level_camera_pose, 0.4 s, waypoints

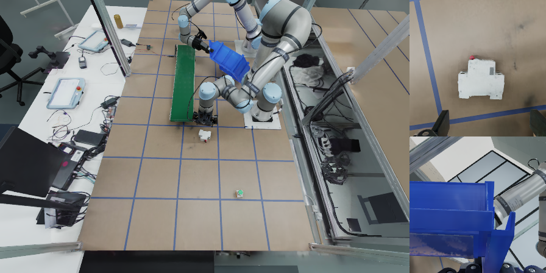R 91 831 1166, 75 -9 -65, -42 -82 -38, 14. L 39 919 583, 0 100 0, -99 0 16, 88. Camera 1035, 4 88 48, 100 -4 0
R523708542575491435458418462014 L510730396500600500401500516088

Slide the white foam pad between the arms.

R523708541575491435458418462000 L510730396500600501401500516088
